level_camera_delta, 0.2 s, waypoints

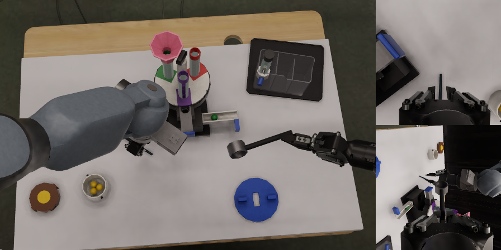R 186 893 274, -83 43 34, -44 -89 6, 10. L -104 1115 323, -8 100 6, -55 0 -84, 22. Camera 1147, 0 95 32, 100 0 0

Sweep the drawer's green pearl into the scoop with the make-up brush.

R500500500500500500490 L501506499500500500499
